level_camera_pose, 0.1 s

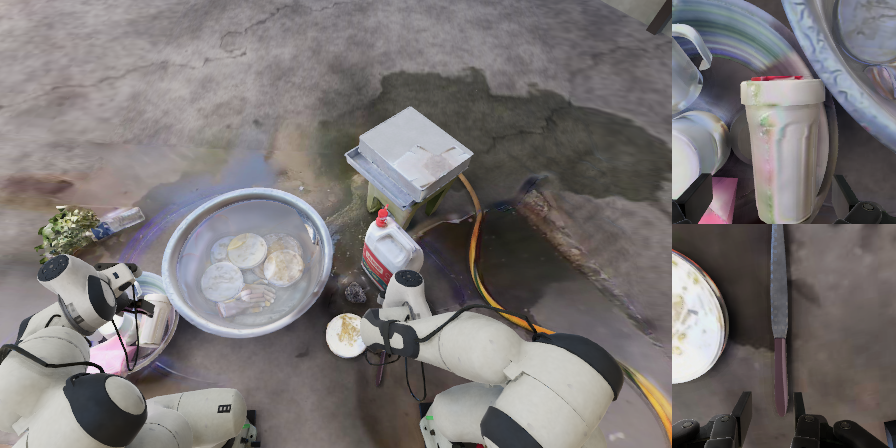R 144 1194 315, -7 97 -25, 96 0 -27, 34. L -584 1088 393, 8 99 6, 100 -8 -5, 88. Camera 1282, 0 84 55, 100 0 0
R536798329493597475596500473034 L354772348508599506600492495088

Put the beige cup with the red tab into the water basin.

R537807329492596474596500472035 L356782349509599507600491496088
